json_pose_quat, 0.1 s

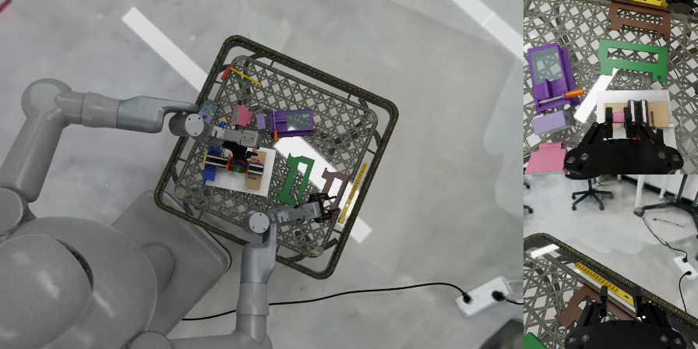R 600 -306 111, 81 -49 -31, -52 -85 -3, 31. L 543 -24 141, 38 -59 -71, -83 -55 1, 14. Camera 414 -191 1491, 7 7 -99, 71 -70 0
{"right": {"position": [0.600, -0.306, 0.111], "rotation": [0.150, 0.778, -0.228, 0.566], "gripper": 0.031}, "left": {"position": [0.543, -0.024, 0.141], "rotation": [0.185, 0.816, -0.435, 0.333], "gripper": 0.014}}

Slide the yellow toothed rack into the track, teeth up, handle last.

{"right": {"position": [0.602, -0.319, 0.100], "rotation": [0.169, 0.778, -0.295, 0.528]}, "left": {"position": [0.544, -0.024, 0.141], "rotation": [0.185, 0.816, -0.434, 0.333], "gripper": 0.000}}
